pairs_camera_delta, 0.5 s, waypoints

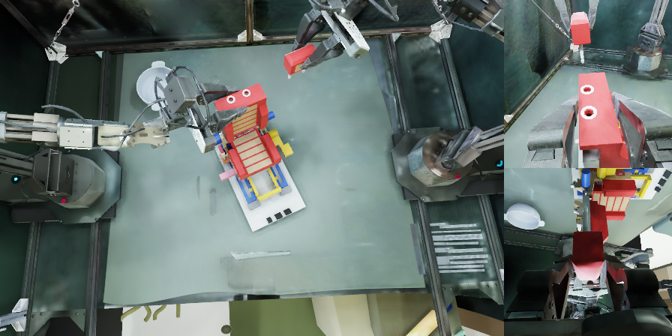R 94 -212 616, -63 50 60, 44 86 -25, 27. L -27 -134 638, 89 -36 29, 42 88 -21, 36. Camera 861, -1 -26 -97

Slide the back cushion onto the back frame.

R: position x=+0 y=+0 z=+0 rotation rx=+0.0 ry=+0.0 rz=+0.1 grip=-27 | L: position x=+1 y=-2 z=+22 rotation rx=+0.1 ry=-1.4 rz=-0.1 grip=-36
